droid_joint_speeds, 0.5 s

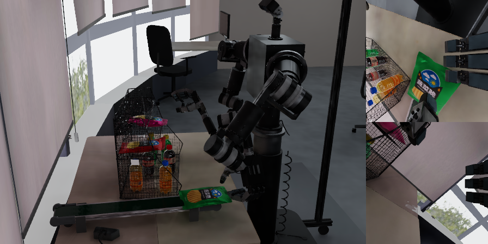R joints 95 -73 -123 -49 85 -125 -9, 347 -458 256, 93 4 -36, -5 100 -2, 114, tips -112 -40 144, -161 -173 131, -136 -195 131, -109 -214 123. L joints -123 -58 -13 122 -57 -133 -51, 208 325 148, 61 -63 -49, -59 5 -81, 48, tips -111 62 134, -112 117 134, -86 135 134, -63 154 127. Camera 551 1839 1002, -10 -93 -34, -99 10 0

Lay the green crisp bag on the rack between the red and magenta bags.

[0.00, 0.00, 0.00, 0.00, 0.00, 0.00, 0.00, 0.00, 0.000, 0.000, 0.000, 0.000, 0.000, 0.000, 0.000, 0.000, 0.000, 0.000, 0.000, 0.000, 0.12, -0.27, 0.64, -0.03, 0.46, 0.03, -0.32, 0.58, 0.000, 0.000, 0.000, 0.000, 0.000, 0.000, 0.000, 0.000, 0.000, 0.000, 0.000, 0.000]
